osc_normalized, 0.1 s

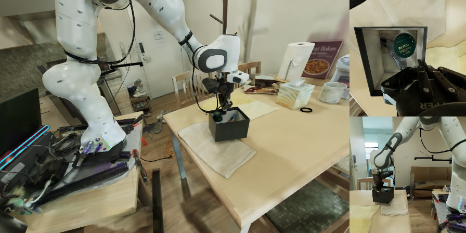R 601 -29 124, -3 -1 -100, 11 99 -1, 3. Camera 311 -582 519, 5 84 -54, 97 -16 -16

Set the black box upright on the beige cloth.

[-0.089, -0.003, -0.003, 0.000, 0.000, -0.004, 1.00]
